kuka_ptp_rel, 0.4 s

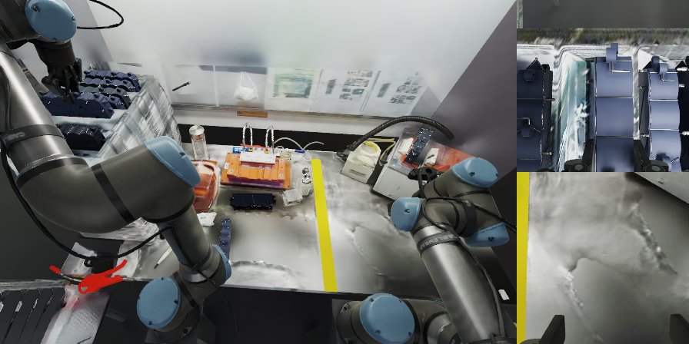R joints -90 -58 -130 -71 91 -1, 311 -440 234, 21 0 -98, 0 -100 0, 88. L joints -47 -99 -54 -109 100 -46, 465 623 526, 0 25 -97, 100 0 0, 34. Camera -125 52 947, 63 1 -77, 6 -100 3

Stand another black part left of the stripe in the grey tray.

L: PTP_REL {A1 -0.45, A2 0.82, A3 -5.06, A4 4.14, A5 0.04, A6 -0.27}
L: GRIP(0.3)
